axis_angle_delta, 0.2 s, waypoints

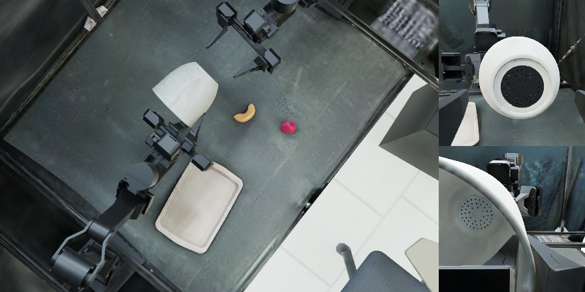R -26 -48 216, 4 99 12, 100 -4 2, 4. L -61 82 235, -15 -99 3, -99 15 0, 86. Camera 133 -168 1410, -7 8 -99, 78 63 0

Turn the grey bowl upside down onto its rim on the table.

right gripper: 0.0
left position: -0.7 -2.2 -0.7; rotation: -0.18 0.22 0.96 1.8; gripper: 8.6
